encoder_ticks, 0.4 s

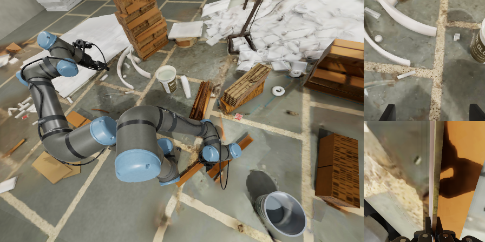R joints -153 -91 -137 -78 96 -33, -4 -442 41, -16 54 -82, -57 -73 -37, 5. L joints -46 -55 -110 -85 72 41, 378 280 430, 48 -1 -88, -1 -100 1, 87. Camera -168 -474 959, 43 22 -88, 24 -96 -12
309,1017,489,1160,3143,1678,5,1524,1424,798,1078,2865,2514,87

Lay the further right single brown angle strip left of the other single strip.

307,1020,499,1147,3142,1676,30,1524,1424,798,1078,2865,2514,87
